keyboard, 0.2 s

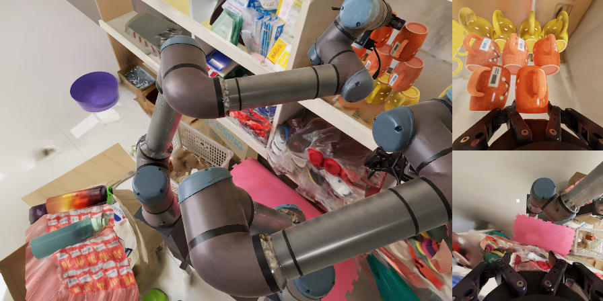R 420 646 339, -1 100 0, -88 0 48, 88. L 497 475 827, 63 42 65, -71 0 70, 65. Camera 1723, 0 82 57, 100 0 0

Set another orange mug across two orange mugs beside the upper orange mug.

L> f2 x41
